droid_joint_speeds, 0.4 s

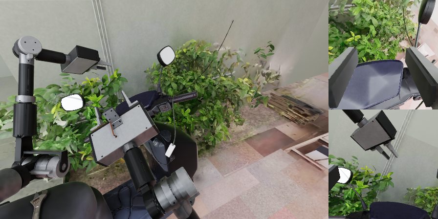R joints 123 -115 -133 -103 -29 48 0, 524 156 1266, 86 47 19, 37 -84 39, 82. L joints -147 -94 90 -86 -33 85 -12, 851 271 1256, 68 -60 -42, -35 -78 53, 39. Torso joints 553. Base. Camera 140 1 1518, 81 0 -58, 0 -100 0

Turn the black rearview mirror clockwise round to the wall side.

[0.00, 0.00, 0.00, 0.00, 0.00, 0.00, 0.00, 0.00, 0.00, 0.00, 0.00, 0.00, 0.00, 0.00, 0.00, 0.54, 0.000, 0.049, -0.009, -0.053]
